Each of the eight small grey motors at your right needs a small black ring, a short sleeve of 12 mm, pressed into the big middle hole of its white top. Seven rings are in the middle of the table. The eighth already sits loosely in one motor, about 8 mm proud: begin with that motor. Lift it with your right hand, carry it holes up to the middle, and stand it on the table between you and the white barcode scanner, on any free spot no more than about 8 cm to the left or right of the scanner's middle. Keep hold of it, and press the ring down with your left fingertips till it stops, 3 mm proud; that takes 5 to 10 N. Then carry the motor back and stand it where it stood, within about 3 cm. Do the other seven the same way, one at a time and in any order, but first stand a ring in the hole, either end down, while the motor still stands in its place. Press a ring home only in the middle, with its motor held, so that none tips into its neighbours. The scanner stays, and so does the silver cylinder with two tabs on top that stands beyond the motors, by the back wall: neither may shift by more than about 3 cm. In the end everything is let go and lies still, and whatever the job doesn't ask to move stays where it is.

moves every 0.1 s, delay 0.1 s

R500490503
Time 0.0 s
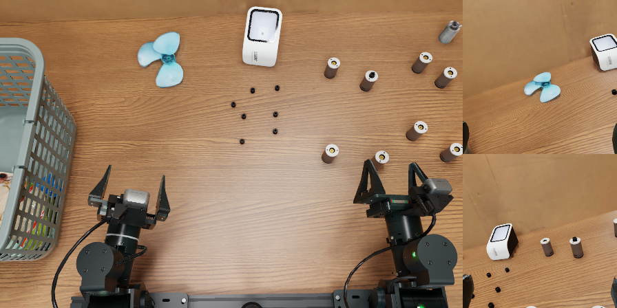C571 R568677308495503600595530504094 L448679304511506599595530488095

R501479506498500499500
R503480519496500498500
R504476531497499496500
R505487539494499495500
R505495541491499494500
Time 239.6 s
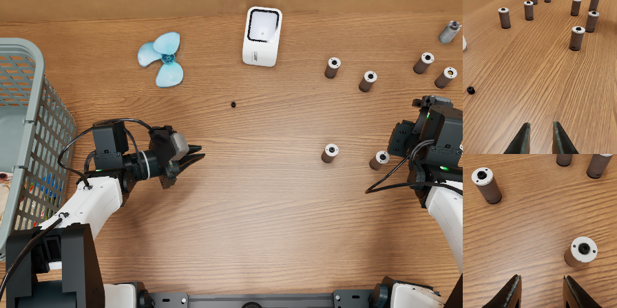C571 R587699335517569570597500477028 L476698320586537535538498408013

R461494518503491499500
R461497517502491500500
R461496519503491500500
R461494520503490500500
R460493521503490500500
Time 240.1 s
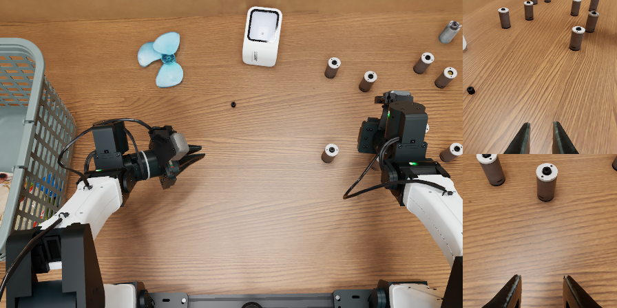C571 R570701339506569572600500492028 L476698320586537535538498408013

R459493521504490500500
R458493521504489500500
R459495520503489500500
R458495520503489500500
R457495520503489500500
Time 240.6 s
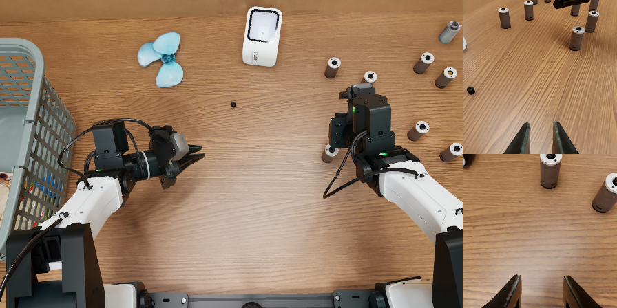C571 R556703344496569572600500506028 L476698320586537535538498408013

R456495520503488500500
R455495519503488500500
R454495519503488500500
R453495519503487500500
R453495519503487501500
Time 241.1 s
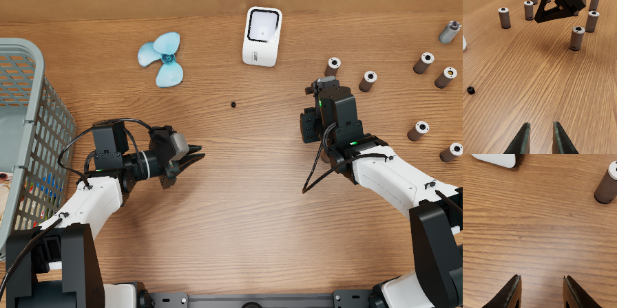C571 R538706349485569570598500521028 L476698320586537535538498408013

R453496518503487501500
R451497517503487501500
R451497517503486501500
R450498517503486501500
R451498517503487501500
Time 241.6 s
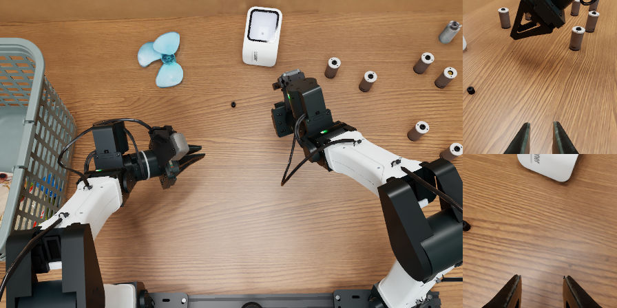C571 R521708355475569568594500535028 L476698320586537535538498408013

R450499516503487501500
R450500515503488501500
R454501514502489501500
R458502512502489500500
R466501510501491500500
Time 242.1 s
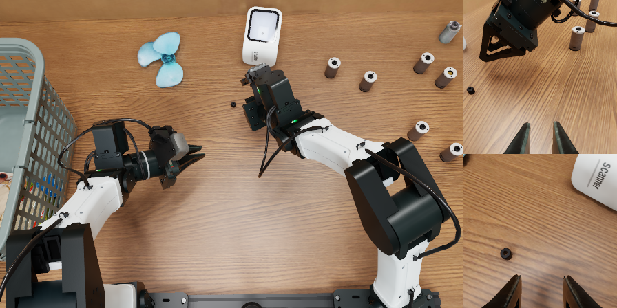C571 R505711360466568565589500546028 L476698320586537535538498408013

R472501507501492500500
R475502506501493500500
R476504506501493500500
R480507504501494500500
R485508503501495501500
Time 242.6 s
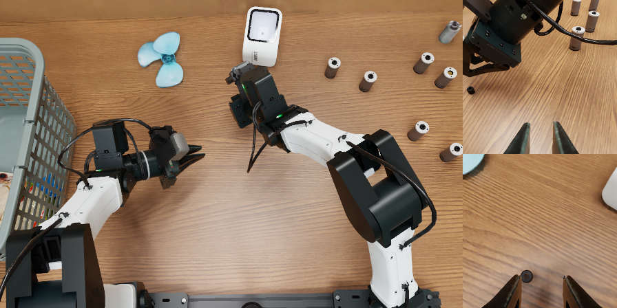C571 R497714363463568563586500551028 L476698320586537535538498408013

R488506502502496501500
R489502502502496501500
R490504501501496500500
R491507500500496500500
R491509500500496500500
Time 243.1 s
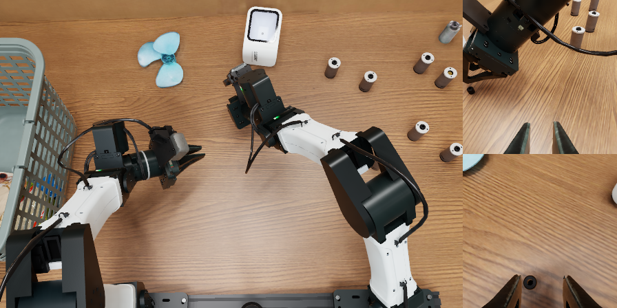C571 R496717363462567563585500552028 L476698320586537535538498408013

R491508500501496500500
R491505500501497500500
R492504499500497500500
R492503498500497500500
R492502498500497500500
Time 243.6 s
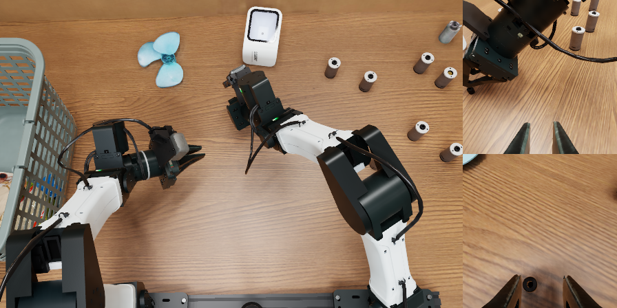C571 R495719364461567563585500552028 L476698320586537535538498408013

R493502498500497500500
R492502498500497500500
R493502499500497500500
R495500500
R497497502
R498495503
R498495503
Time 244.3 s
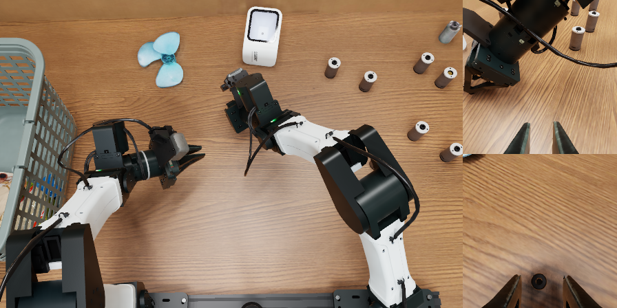C571 R494721362460568561584500555028 L476698320586537535538498408013

R499496502
R500498502
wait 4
R499505501
R498510501
R499513500
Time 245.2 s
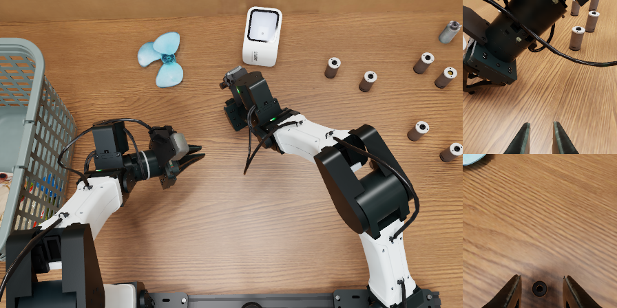C571 R493720364459567562584500555028 L476698320586537535538498408013

R500514499
R500510498
R500507498
R500505498
R500505498
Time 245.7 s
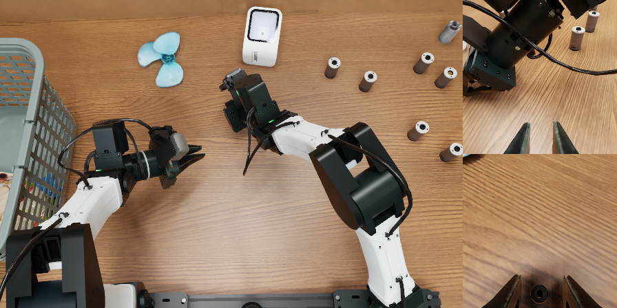C571 R493723364459567562584500555028 L476698320586537535538498408013

R500505498499500499479
R501504498499500499479
R500503498500500500491
R500503498
R501503498
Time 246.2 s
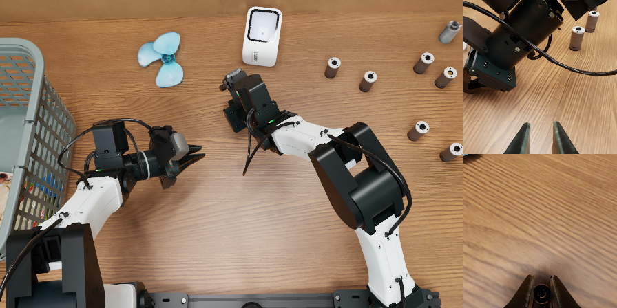C571 R493723364459567562583500555011 L476698320586537535538498408013

R502504497
R503490497
R503477497
R516470499499503499490
R527463503501505500490
R536460509504507502504
